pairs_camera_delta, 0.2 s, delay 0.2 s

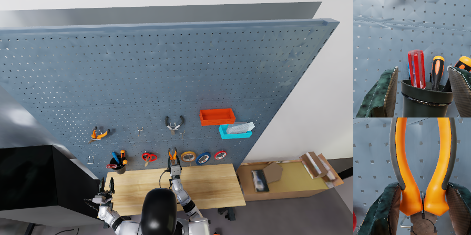R -22 239 896, -15 -85 51, 99 -11 10, 42. L -386 348 835, -3 -98 22, 100 -4 -6, 45. Camera 1145, -1 -66 -75

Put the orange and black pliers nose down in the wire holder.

R: position x=-16 y=-43 z=+0 rotation rx=+8.7 ry=-1.7 rz=+0.3 grip=-42 | L: position x=+0 y=+0 z=+0 grip=+1
